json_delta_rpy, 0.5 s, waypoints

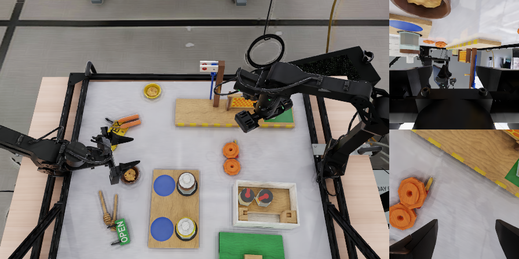R 115 -208 144, 0 0 -100, 51 -86 0, 52. L 30 199 103, 31 -90 -31, 94 34 -6, 80. Camera -314 8 1000, 43 -1 -90, 0 -100 1

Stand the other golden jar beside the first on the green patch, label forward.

{"right": {"position": {"x": -157.6, "y": 51.6, "z": -7.4}, "rotation": {"roll": -0.1, "pitch": 0.0, "yaw": 19.9}}}
